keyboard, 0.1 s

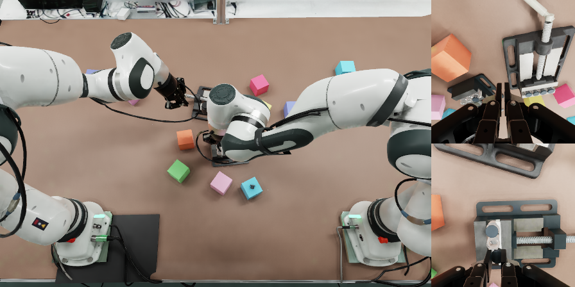R 8 946 361, -1 100 -2, 100 1 10, 15. L -129 886 507, 38 92 -3, 33 -11 94, 6. Camera 1035, -1 93 36, 100 1 0

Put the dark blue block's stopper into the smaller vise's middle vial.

L> d2 f3 w1 e1 j3 x4
